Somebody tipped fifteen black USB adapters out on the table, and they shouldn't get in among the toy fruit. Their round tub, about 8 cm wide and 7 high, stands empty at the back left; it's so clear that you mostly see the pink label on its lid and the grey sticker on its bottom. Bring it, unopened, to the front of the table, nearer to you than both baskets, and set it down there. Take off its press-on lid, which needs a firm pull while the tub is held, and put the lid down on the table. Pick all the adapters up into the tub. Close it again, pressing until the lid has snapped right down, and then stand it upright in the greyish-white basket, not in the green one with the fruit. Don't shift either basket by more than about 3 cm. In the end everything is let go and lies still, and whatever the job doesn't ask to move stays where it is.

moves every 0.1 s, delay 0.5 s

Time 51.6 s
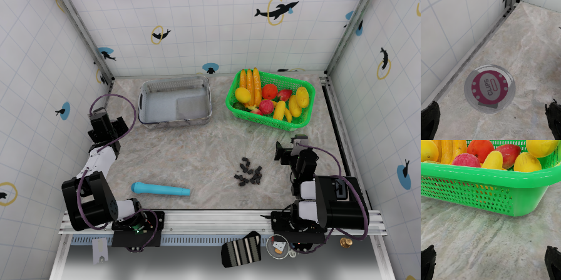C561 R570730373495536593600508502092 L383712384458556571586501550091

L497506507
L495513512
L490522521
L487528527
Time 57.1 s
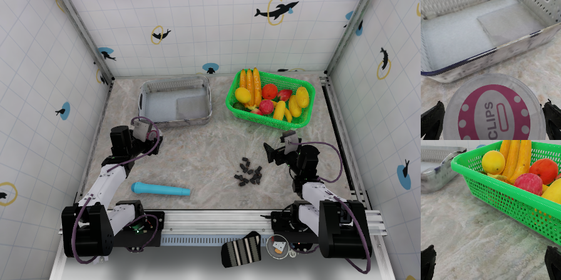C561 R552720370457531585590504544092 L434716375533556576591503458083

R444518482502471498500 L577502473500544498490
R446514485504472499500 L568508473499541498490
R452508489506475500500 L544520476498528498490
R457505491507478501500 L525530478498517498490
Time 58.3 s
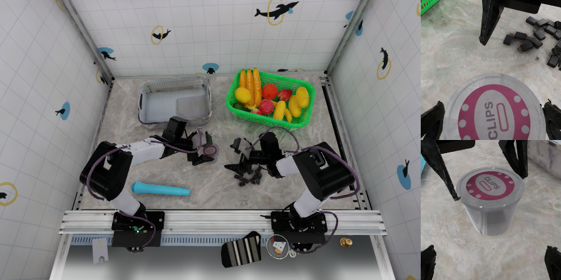C561 R506732357411539524527503596092 L490728364580559512514502401083

R495503494500496500500 L501506486496503500490
R497501497 L501503491497502500490
R498500499 L500501495
L499501497
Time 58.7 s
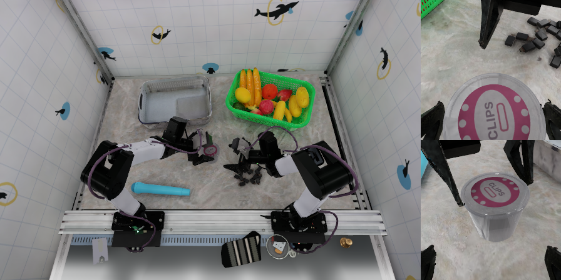C561 R505731357410538523525501597092 L491728364581558513514503401083

L499502498
L499501499
L499501499
L499501499
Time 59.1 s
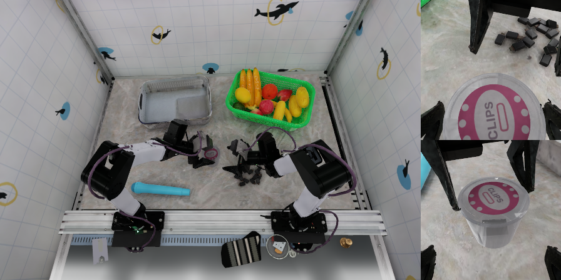C561 R504732355410538519521501598092 L491729361581557509511501401083

L499501499
L499501499
L499501499
L499501499
L499501499
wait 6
R493504502
R486507504
R478511507
R474511511
R475509514501504500500
R477507515501505500500
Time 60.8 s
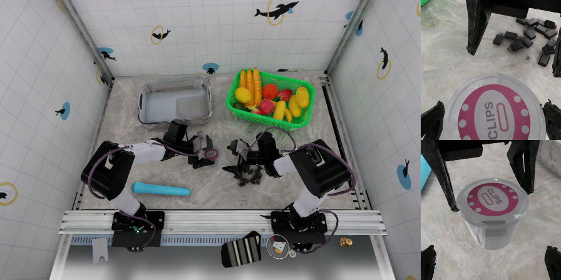C561 R504732355409538519521501598092 L491730360582557509510500401083

R481505515501506501500
R483505514501506501500
R488504511500506500500
R491503510500505500500
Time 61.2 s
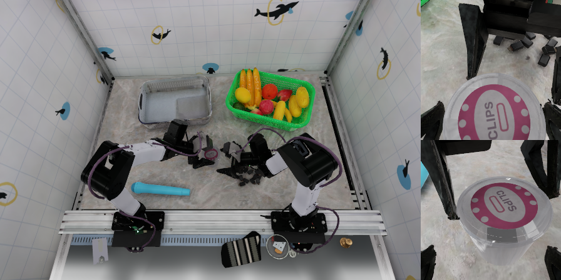C561 R496737354409539514516502599092 L491730360582557509510500401083

R496500509500505500500 L500500501501500500514
R499501508500505500500 L501499502501500500510
R502501507499504500500 L501499502501500500508
R502501506499504500500 L502496505
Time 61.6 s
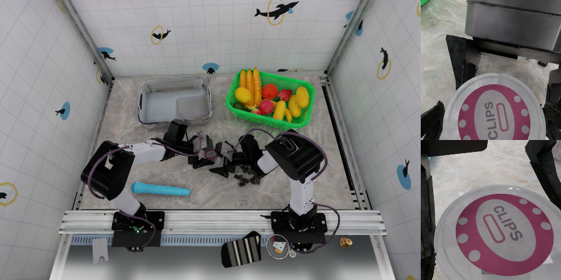C561 R489740356409539515517501599092 L491730360582557509510500401083

R502501506499504499500 L503495506503500498500
R502501506499504499500 L503495506504500498500
R502500506500504500500 L503494506504500498500
R501500505500503500500 L503495506504500498500
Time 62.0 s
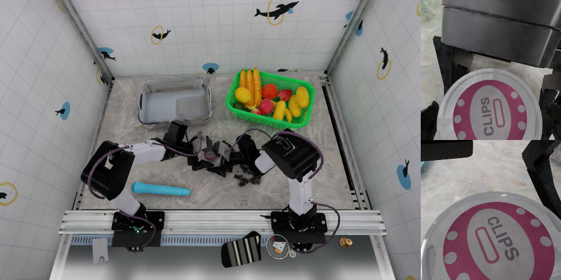C561 R487740358409538516518501598092 L491731359580559507510497401091

R501500504 L503494506503500498500
R501499504 L503494505503500498500
R501499503 L504494505503500498500
R500498502 L504494504502500498500
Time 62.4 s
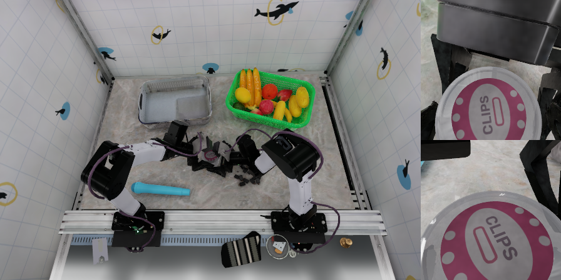C561 R487740358409538516518501598092 L490731359580559507510497401091

L503495503502501498500
L503496502
L503496502
L502497501
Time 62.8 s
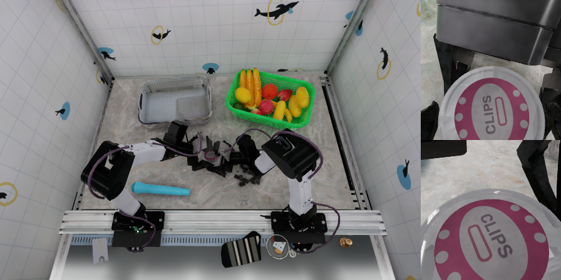C561 R487740358410539518520502598092 L490731359580560508511498401091

R500500499500499500462 L502498500500500499477
R501502498499499499462 L500500500500500500477
R501502498499499499480 L499502498499500500486
R500501497498499500484 L499502499499500501486
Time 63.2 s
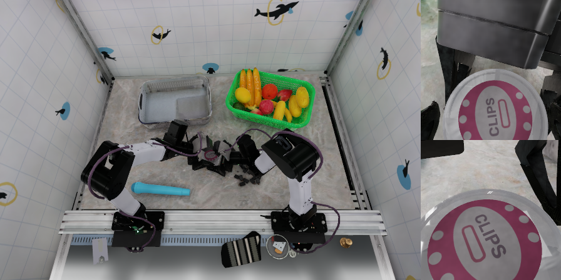C561 R487740359410539519521501598092 L491730360580559509511499401091

R500501497498499500484 L499502499499500501486
R500501497498499500484 L499502499
R503509495497499498490 L496495498
R506516492495500496490 L492488498
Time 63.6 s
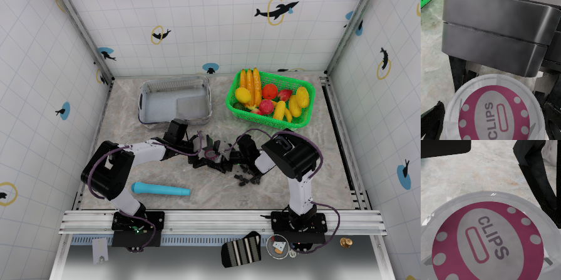C561 R487740360410538520522500598072 L491729361581557509510500401082

R509524489493500494490 L489481498
R512531487491501492490 L486475497
R516539485489502490490 L486473498
R520547483487503487490 L486471500
R523552484485504486490 L488473501502500498490
R526556484483505484490 L489474503503500497490
R526551486485506485490 L490479504503499497490
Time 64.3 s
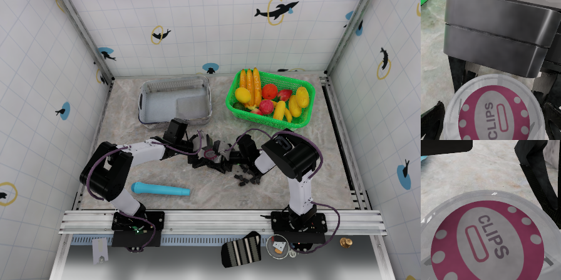C561 R487739359409536518520500598072 L491728360581559508510499401082

R524545487486506485490 L493493500
R524546487486506485490 L494500498
R524545487486506485490 L494500499
R524545487486506485490 L494500499
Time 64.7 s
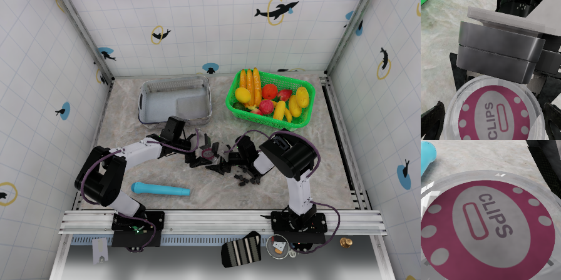C561 R485739357407534516517500599072 L489723359580559507510499400082

R524545487486506485490 L494500500
R524545487486506485490 L495499499
R523544488486506486490 L497499499
R523544488486505486490 L499498499
